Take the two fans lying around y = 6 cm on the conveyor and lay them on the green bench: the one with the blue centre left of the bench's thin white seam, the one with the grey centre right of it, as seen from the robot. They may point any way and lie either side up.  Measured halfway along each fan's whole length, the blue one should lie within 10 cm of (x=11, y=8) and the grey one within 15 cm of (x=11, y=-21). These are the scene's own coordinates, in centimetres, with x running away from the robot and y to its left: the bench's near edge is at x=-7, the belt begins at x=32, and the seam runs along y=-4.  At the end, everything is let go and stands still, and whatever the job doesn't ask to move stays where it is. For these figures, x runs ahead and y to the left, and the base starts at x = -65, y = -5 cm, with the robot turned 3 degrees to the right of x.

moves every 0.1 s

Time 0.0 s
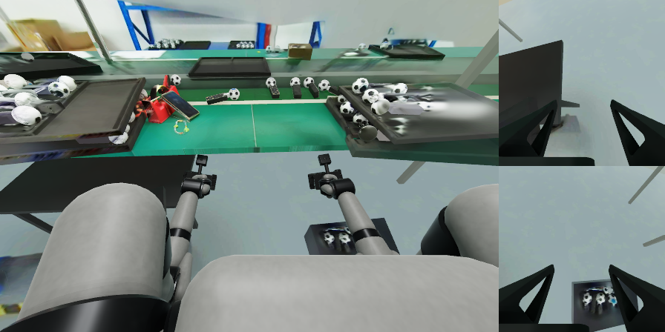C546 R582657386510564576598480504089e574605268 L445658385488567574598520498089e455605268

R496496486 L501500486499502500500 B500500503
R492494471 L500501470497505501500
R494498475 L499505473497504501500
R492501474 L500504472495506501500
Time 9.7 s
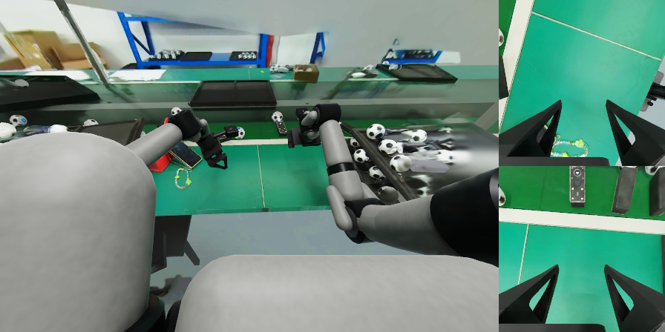C546 R550617397494584555599499511074e561588296 L475618372535592514537500407074e425562285

B518504500
B518504500
B518504500
B519504500
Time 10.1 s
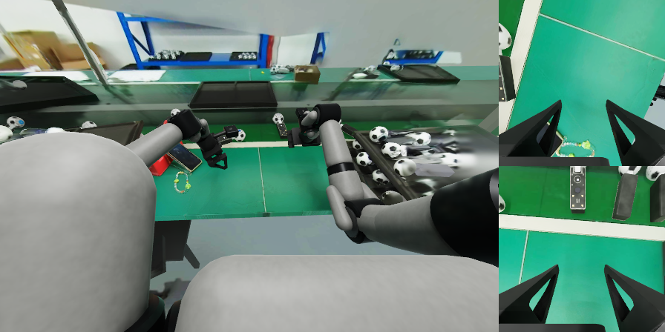C546 R550617397494584555599499511074e561588297 L475618372535592514537500407074e425562285

B519504500
B519504500
B519504500
B519504500
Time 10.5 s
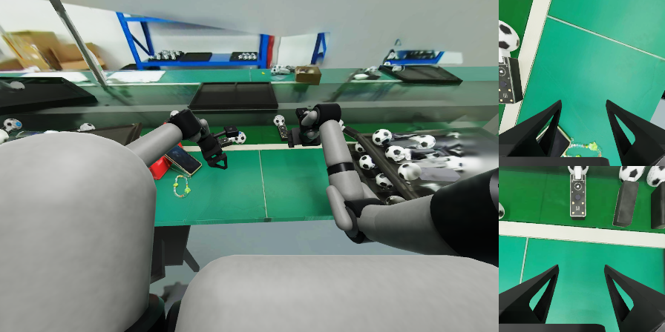C546 R550617397494584555599499511074e561588296 L475618372535592514537500407074e425562285

B519503500
B519503500
B519503500
B519504500
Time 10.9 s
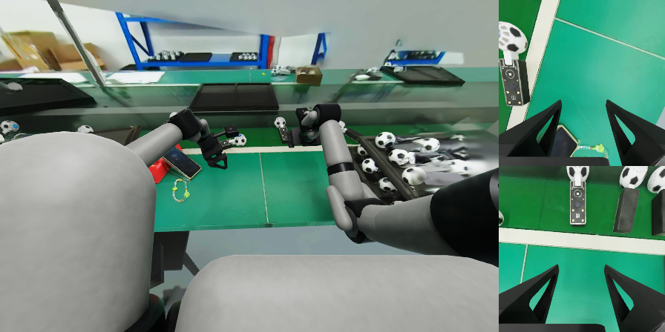C546 R550617397494584555599499511074e561588296 L475618372535592514537500407074e425562285

B519504500
B519504500
B518504500
B518504500
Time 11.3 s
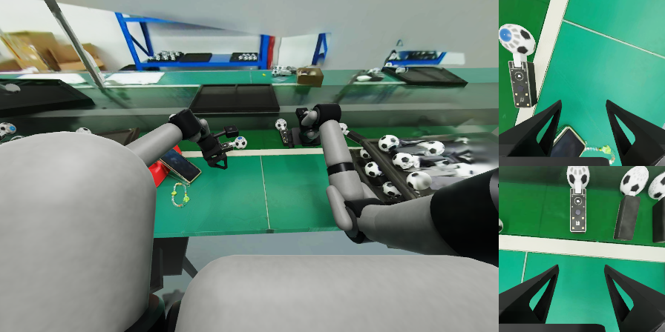C546 R550617397494584555599499511074e561588297 L475618372535592514537500407074e425562285

B518504500
B519504500
B519504500
B519504500
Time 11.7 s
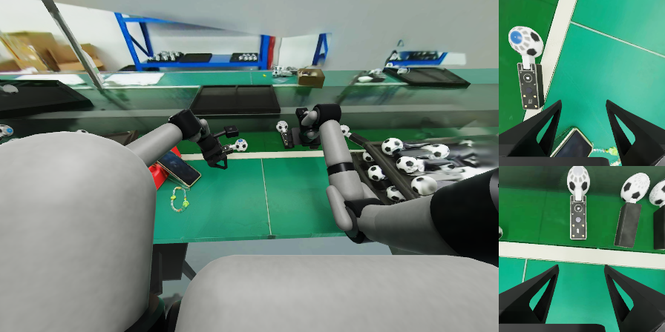C546 R550617397494584555599499511074e561588296 L475618372535592514537500407074e425562285

B519504500
B519504500
B519503500
B519503500
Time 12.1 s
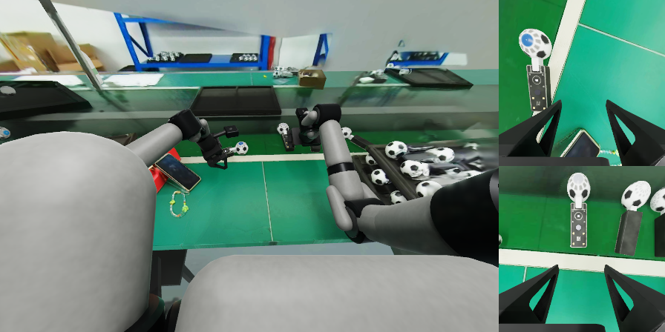C546 R550617397494584555599499511074e561588296 L475618372535592514537500407074e425562285

B519503500
B519504500
B519504500
B518504500
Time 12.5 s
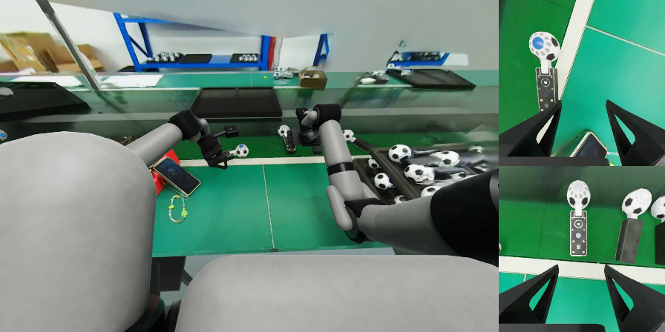C546 R550617397494584555599499511074e561588296 L475618372535592514537500407074e425562285

B518504500
B518504500
B519504500
B519504500
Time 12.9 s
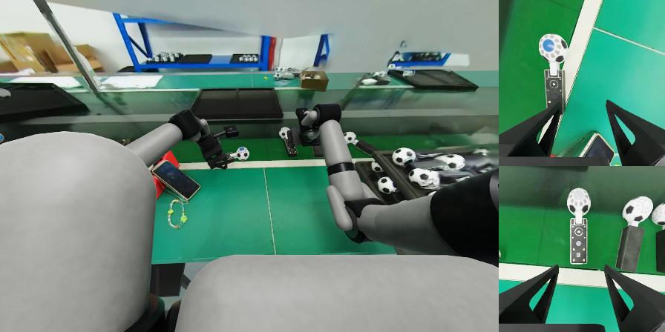C546 R550617397494584555599499511074e561588296 L475618372535592514537500407074e425562285

B519504500
B519504500
B519504500
B519504500
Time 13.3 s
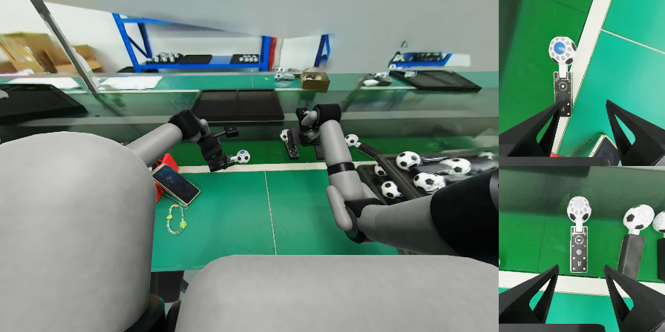C546 R550617397494584555599499511074e561588296 L475618372535592514537500407074e425562285

B519503500
B519503500
B519503500
B514503500
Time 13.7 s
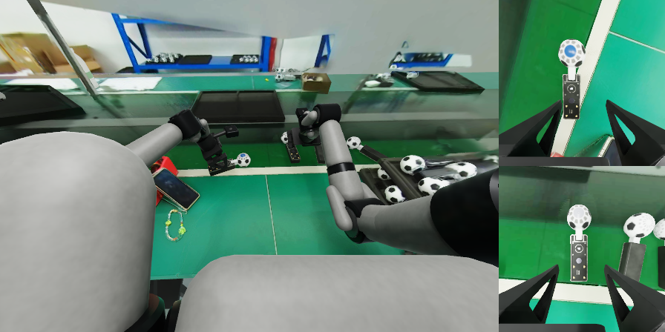C546 R550617397494584555599499511074e561588296 L475618372535592514537500407074e425562285

B509503500
hold
hold
hold
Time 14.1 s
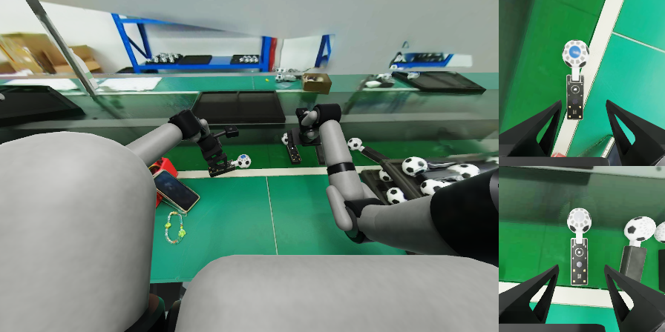C546 R550617397494584555599499511074e561588296 L475618372535592514537500407074e425562285

hold
R499505506 L500505504500501500500
R497510511499500500500 L500511508500502500500
R495516515 L503518510
R494514519 L508521509499503499500
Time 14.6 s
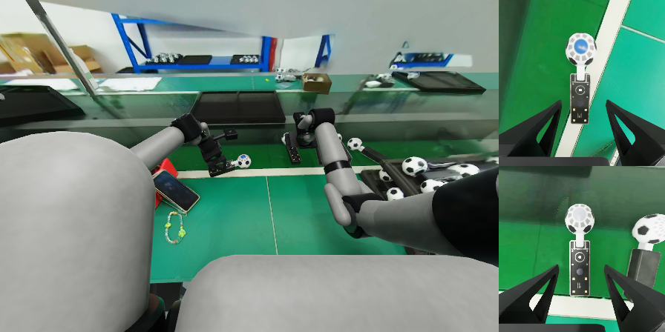C546 R549623400494585553599500511074e560586298 L473623374535593514537500407074e426564286

R495515516 L509522507
R496517512 L509521503
R498515508 L508516502
R499511506 L506515501
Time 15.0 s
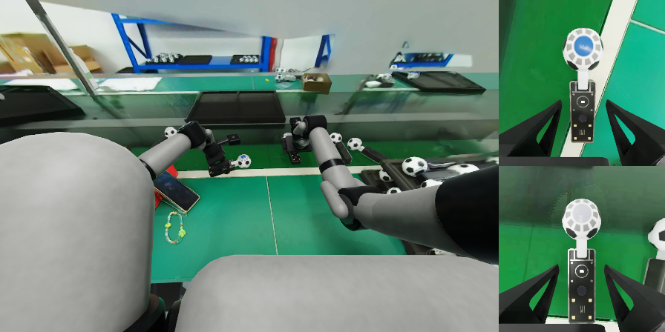C546 R548632405494585553599500511074e558583301 L476631376536593512535499406074e430568288

R499502504501500500460 L503508501501500500460
R500497503500500500460 L503502501501500500460
R500494503501500500460 L502499501501501500460
R500495502501500500461 L502499500501501500460
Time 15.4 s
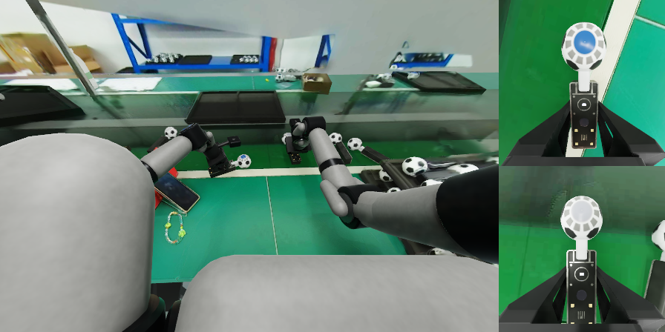C546 R548634405494585553599500511039e558582301 L476633376535593512536499407039e431569288

R499495502501500500462 L503499500501501500462
R500495502501500500462 L502500500500500500462
R500495502501500500462 L502500500500500500462
R500488501 L502492500
R500480501 L503484499
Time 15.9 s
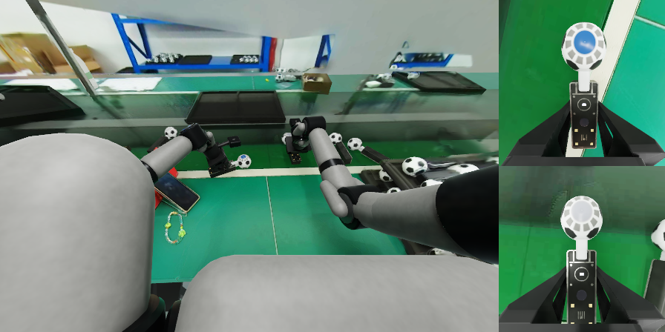C546 R548633405494585553599500511039e558582301 L476633376535593512536499407039e431569288

R501474498 L503478495
R501469495 L503472494
R503472491 L503473491
R503477488 L503476488
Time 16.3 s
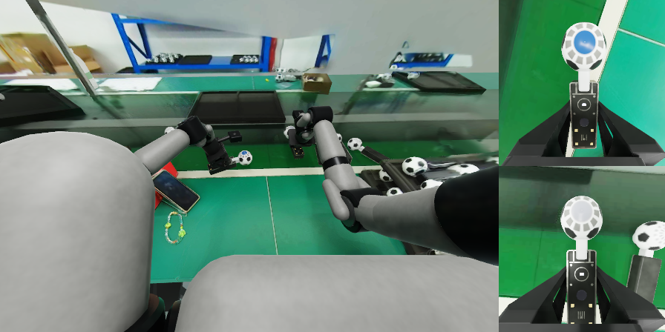C546 R549622403494584554599500511039e559584300 L477624373535593513535499406039e428565287

R501488491 L502485492
R500494497 L501493497
R499496500 L501497500
R499496500 L500497499
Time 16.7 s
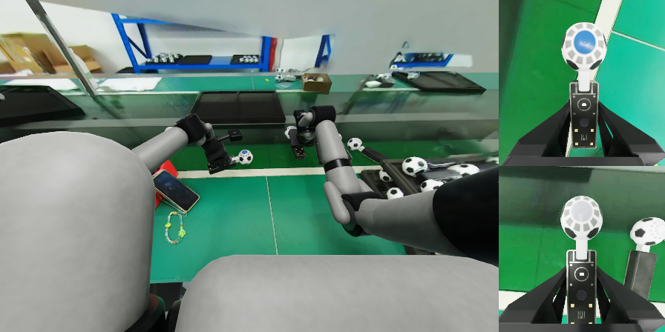C546 R549621401494584553599500511039e559585299 L477622372535593512535499406039e427564286

R498496500 L501497499
R499496500 L501497500
R499496500 L502497500
R498496500 L502497500
R498496500 L502497500
R498495500 L502497500
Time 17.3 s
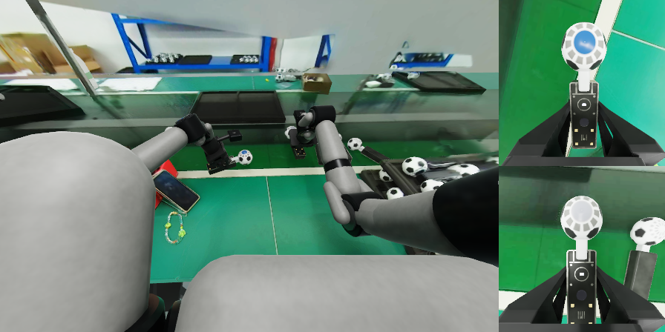C546 R549622401494584553599500511039e559585299 L477622371535593512535499406039e426564286

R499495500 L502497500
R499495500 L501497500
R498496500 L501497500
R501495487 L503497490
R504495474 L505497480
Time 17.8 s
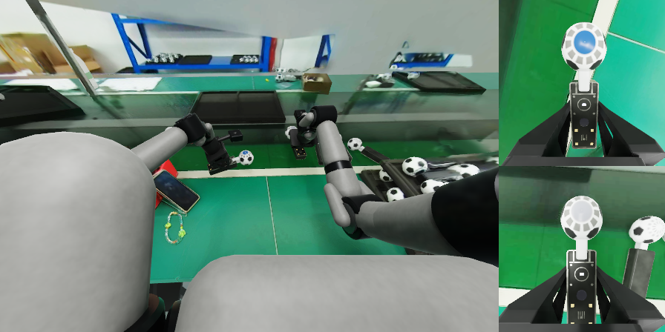C546 R549620398494584554599500511037e560588297 L479621369536593512534499406039e425564285

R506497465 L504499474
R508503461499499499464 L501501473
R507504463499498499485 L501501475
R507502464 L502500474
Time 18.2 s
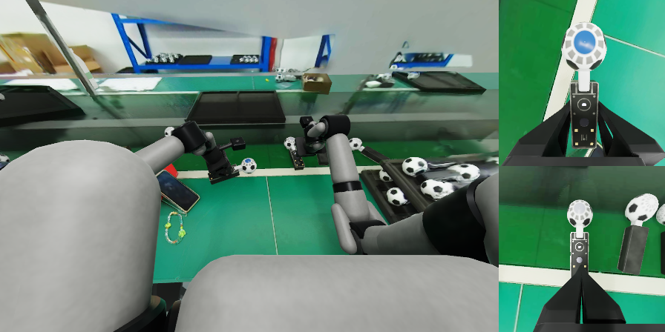C546 R552620385493584554599500512000e564596288 L481621358536593512534498406039e421564280

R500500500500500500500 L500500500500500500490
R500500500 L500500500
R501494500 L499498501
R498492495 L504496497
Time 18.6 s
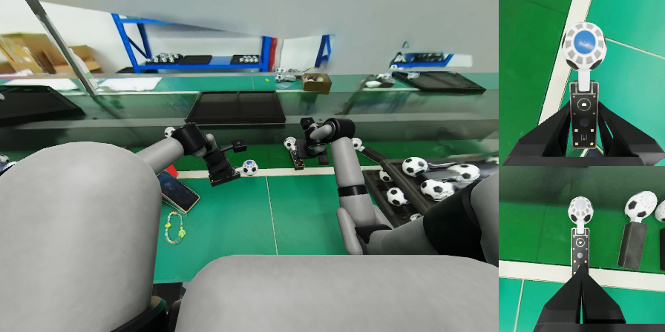C546 R552619383493583555599500512000e566597286 L482621356536592511534498406039e421564279

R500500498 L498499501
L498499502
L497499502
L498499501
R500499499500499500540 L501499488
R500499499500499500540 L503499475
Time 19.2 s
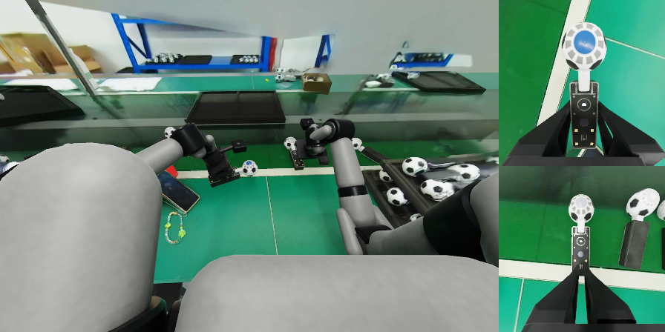C546 R552620383493584555599500512019e566597286 L482621354536593512534499406039e420564277

R500498500500500500540 L507501464501499500490
R499498500500500500540 L506503463
R499498500500500500530 L505503465
R499498501500500500515e492500501 L504507466500499501490e491494485
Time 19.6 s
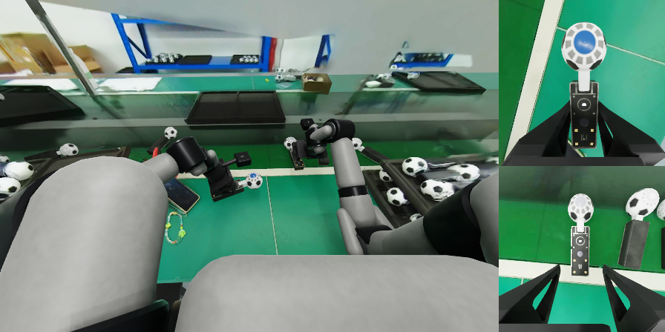C546 R552620383494584554599500512069e566597286 L486621340536592513535499406039e416565270

R499497502e492499502 L504511467e491488487
R497497501 L504512469
R495494510496499500500 L504518475
R494492518493500499500 L503522481e497492495
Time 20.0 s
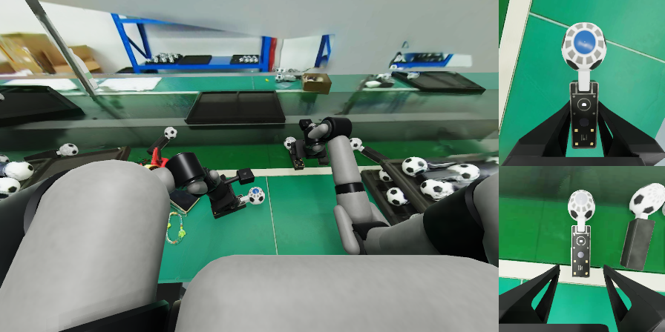C546 R551622385494586550599500512070e565595288 L488628328536593513536499407039e413562266

R495487523493501498500 L502518489e499493499
R494485522495500499500 L499513494
R496491513 L497502505503499501526
R499494505 L499500503502499501526
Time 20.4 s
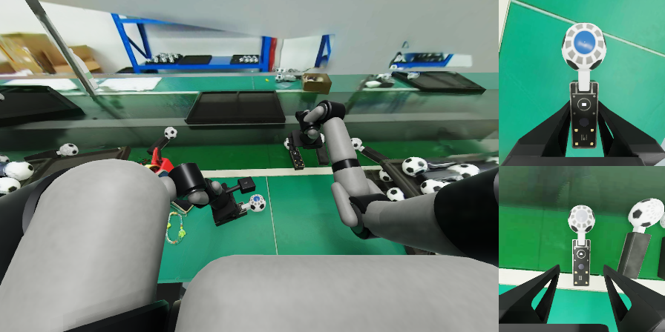C546 R550618391496590544599499512070e564586298 L488632326536593513536499407048e413561266

R499497501 L499500502501499501524
L499500501501500500506e500495501
Le500495501
R499498501
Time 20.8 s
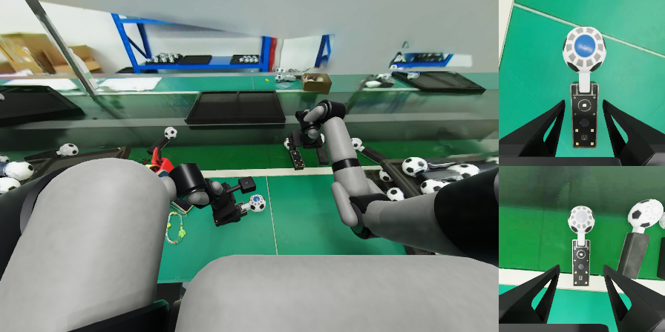C546 R550618391496590544599499512070e564586298 L488632326536592514536500407062e413560266

L498500501
L498491500
R499498500 L499481500
R499498500 L499473501
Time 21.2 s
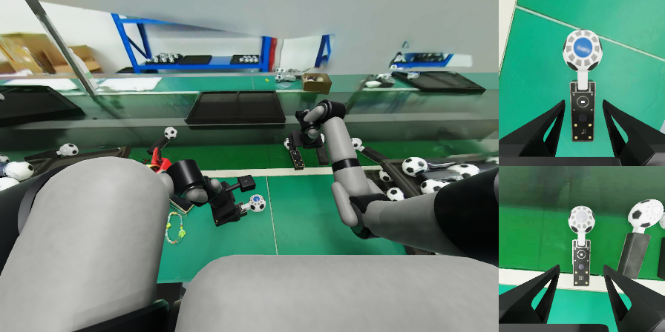C546 R550618391496590544599499512070e564586298 L488628325536592513536499407062e413557266

L499473503e497471507
R499498501 L498478502e498471506
R500498501 L498483502
R500498501 L496487504
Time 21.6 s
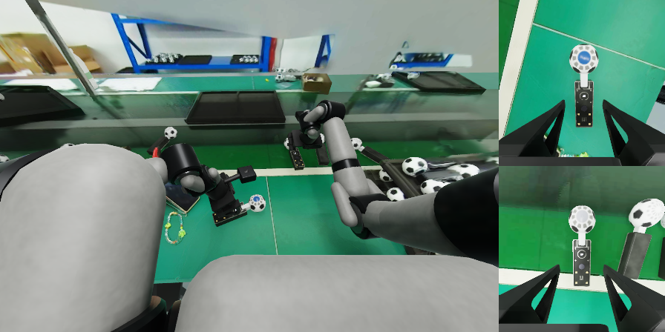C546 R550618391495590544599499512070e563586298 L488620326536592514536500407062e412549268

R500498500 L499489501
R500498500 L499490501e501480503
R500498501 L499489502e502477504
R500498501 L497490503
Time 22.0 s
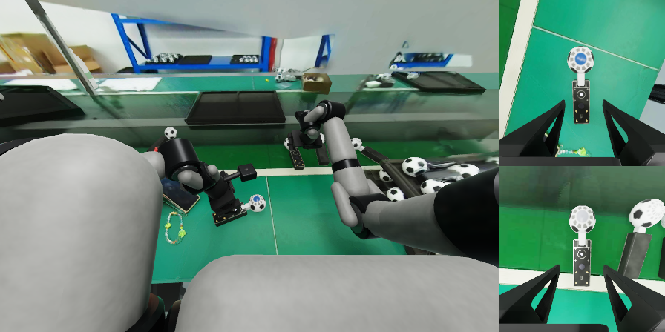C546 R550618391495590544599499512070e563586298 L488617325536592513536499407062e412543269

L498490505
R500498500 L500493500
R500498500 L499495500e502486502
R500498500 L499497501e502487502
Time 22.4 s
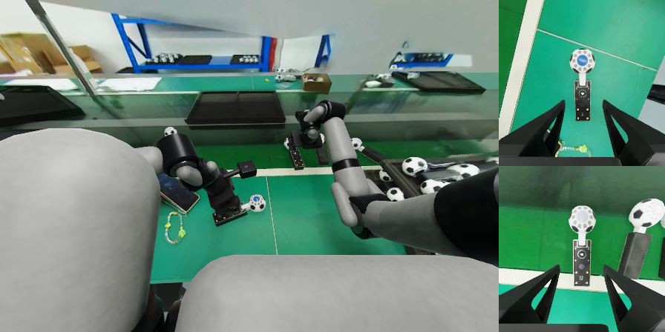C546 R550618391495590544599499512070e563586298 L488615325536593513536499407062e412540269

R500498501 L498497503
R500498501 L499498504
hold
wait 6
R500508505
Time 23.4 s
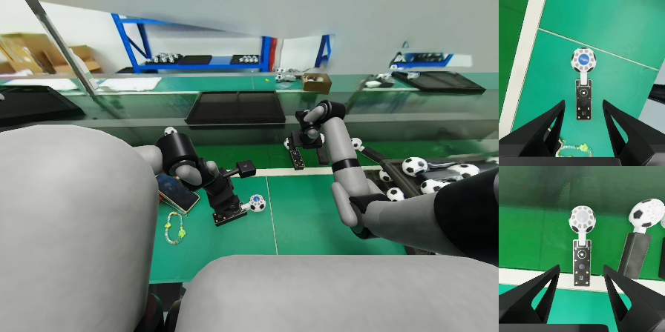C546 R550618392495589545599500512070e564586298 L488615326535593514536500407062e412539269

R499517510501501500500
R500528512
R500531511
R501527507e491499502
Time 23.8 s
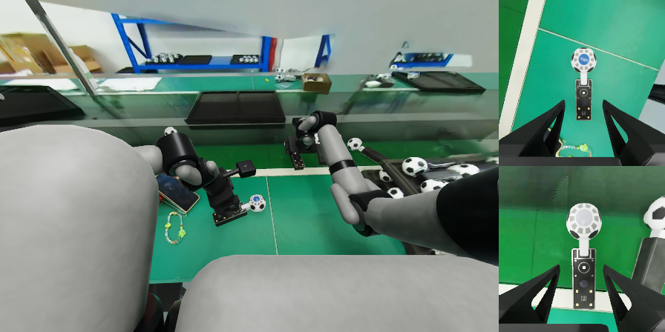C546 R548628396494589545599501511070e564584299 L488615326535593514536500407062e412539269

R502519506e489501501
R496509503500500500460
R496504500500500500460
R500500500500500499460
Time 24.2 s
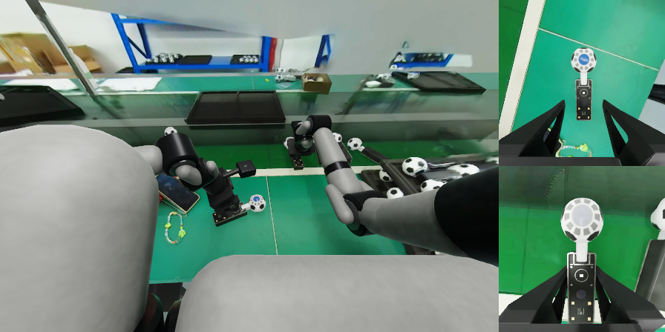C546 R549632397495589545599500511039e561585299 L488615326535593514536500407062e412539269

R500499500500500500462
R500499500500500499462
R500499500500500499462
R501492500
R501485499
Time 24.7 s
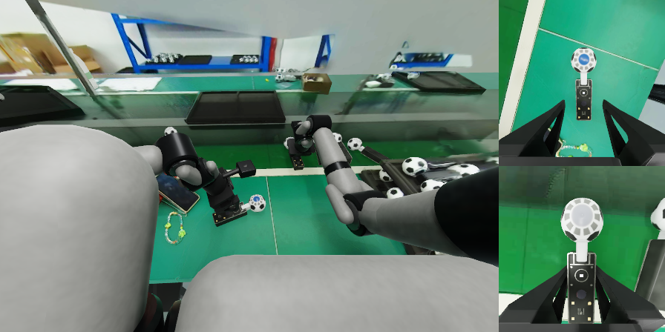C546 R549632397495589545599500511039e561585299 L488615326535593514536500407062e412539269

R501478495
R502472494
R502475490
R503479487
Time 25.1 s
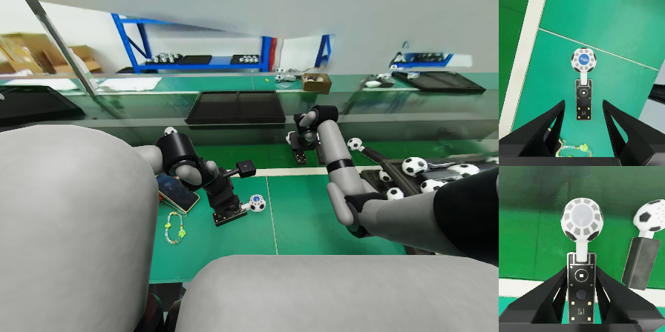C546 R550623395496589545599499511039e561585298 L488615326535593514536500407062e412539269

R503489491e495506495
R502497496e495503498
hold
R498497499
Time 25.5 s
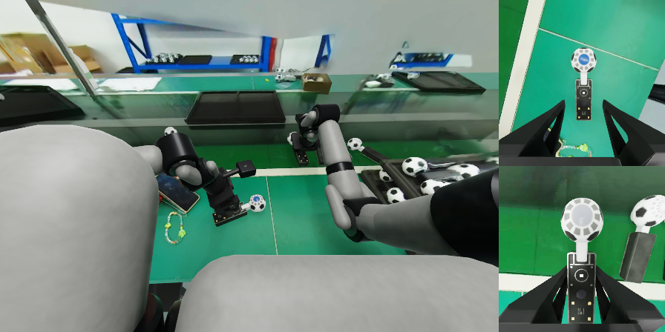C546 R551622392496589545599499511039e560587297 L488615326535593514536500407062e412539269

R499496500
R499496500
R499496500
R499496500
R499496500
R500496500
R500497501
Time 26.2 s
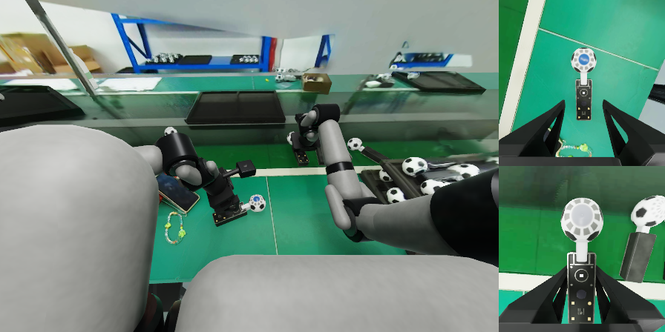C546 R550621392496589545599499511039e560588297 L488615326535593514536500407062e412539269

R500498500
R500498500
R500498500
R500498500
R500498500
R500498501
R500498501
R500498501
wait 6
R503499486500496500490
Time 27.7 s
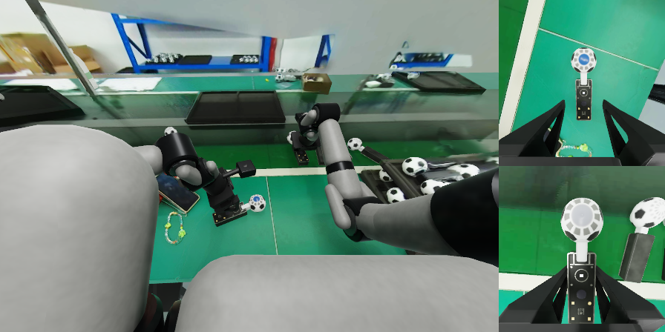C546 R549620391495589545599500512039e562588296 L488615326535593514536500407062e413539269

R506499472500492500490
R516501464500490498490
R519506461499491498490
R514505461498490499490 L500498500
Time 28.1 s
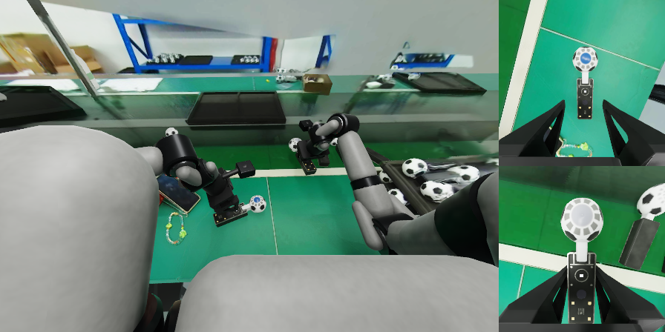C546 R552621381489589545597501523039e575591289 L487616326535593514537500407062e413539269

R511503462499490498490 L501498499
R512502462500490498490
R512503460499489499490
R508505473498493499490
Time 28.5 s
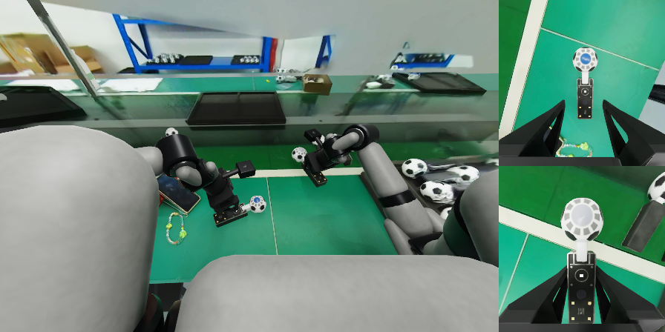C546 R556622365483589542592500539039e591591277 L487616326535593514536500407062e413539269

R509504475499494499490
R507500470500491500490
R510500463500489500490
R509504475499494499490e521490477
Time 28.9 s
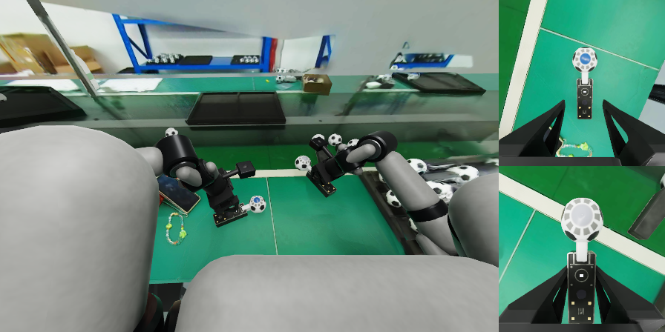C546 R558622355478589540588500548039e601588269 L488616326535593514536500407062e413539269

R508508475e511500475
R507510470
R508513465
R506522470
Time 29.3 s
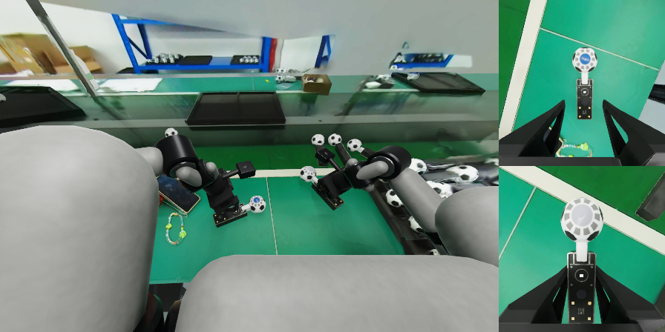C546 R562625345478589539587499549039e605589259 L487616326535593514536500407062e413539269

R504525476
R502521485
R503516491
R501507497501500500526e506492495
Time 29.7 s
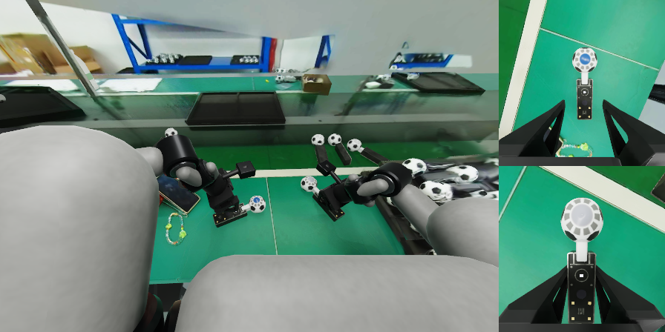C546 R563632339478589540587499549039e608588252 L488616326535593514536500407062e413539269

R500504497500500500526e504493498
R499502497499499500524
R500502498499499500506
R500502498
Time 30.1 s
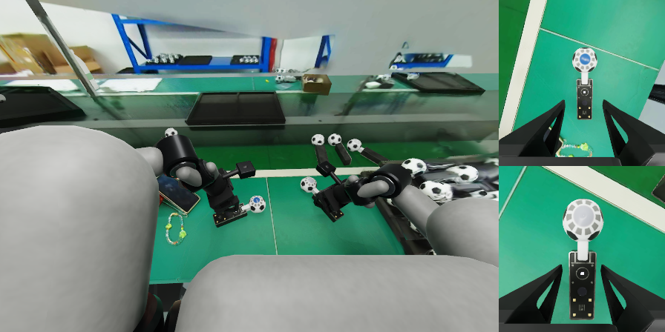C546 R563633338478589540587499550062e609587251 L488616326535593514536500407062e413539269

R500502498
R500502498
R500493498
R500483498
R500471499
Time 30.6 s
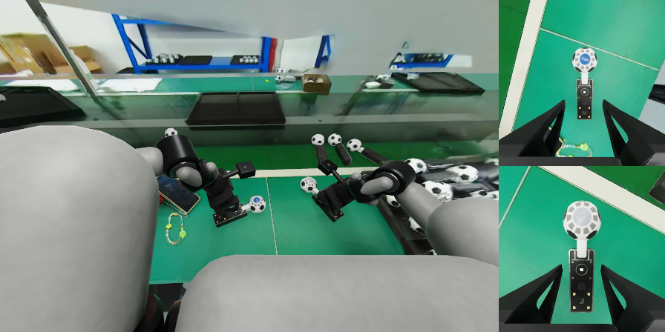C546 R564629338478590539587500550063e609587252 L488616326535593514536500407062e413539269

R498464500
R498466500
R499470500
R499483500
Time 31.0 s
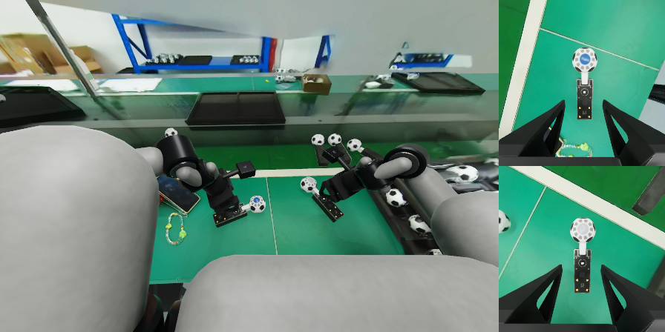C546 R563617338477589539587500550063e607588256 L488616326535593514536500407062e413539269

R499493500
hold
R500501497
R500501498
R500501497
R500501497
R500501497
R500501498
R500501497
R500500498
R500500498
hold
R500500498
hold
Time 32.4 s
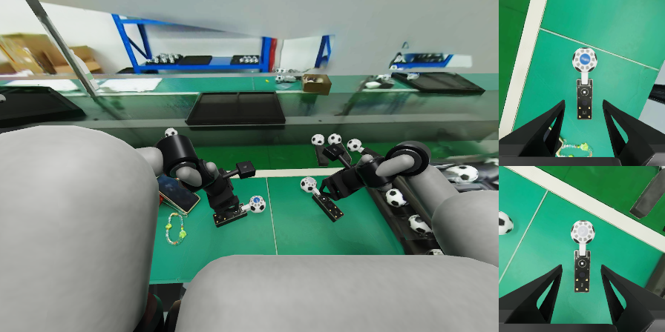C546 R563616338477589539586500550063e607588256 L488616326535593514536500407062e413539269

hold
hold
hold
hold
